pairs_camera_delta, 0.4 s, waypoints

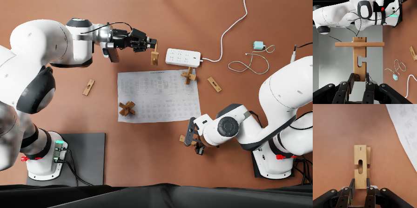R 193 184 1063, -13 32 94, 27 -90 34, 27. L -12 -249 924, 99 15 -4, -1 32 95, 27. Camera 1102, 1 -33 -94

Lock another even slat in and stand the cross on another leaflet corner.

R: position x=-6 y=-79 z=-42 rotation rx=+1.7 ry=-1.2 rz=-0.4 grip=-27 | L: position x=+0 y=+0 z=+0 grip=-27
